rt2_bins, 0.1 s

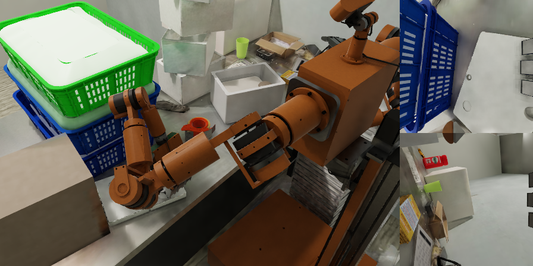R 325 -433 220, 94 0 -35, -11 94 -32, 114, tips -129 -30 147, -227 -163 111, -204 -195 108, -176 -221 96. L 377 527 153, 93 22 -30, -3 -76 -65, 115, tips -132 40 142, -207 171 112, -183 201 110, -153 225 100. Camera -368 915 1049, 56 -49 -67, -66 -75 0

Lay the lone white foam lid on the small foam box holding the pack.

0 128 128 128 128 128 128 0 128 128 128 128 128 128 128 128 128 128 128 128 127 116 127 128 128 137 15 128 128 128 128 128 128 129 127 127 127 129 127
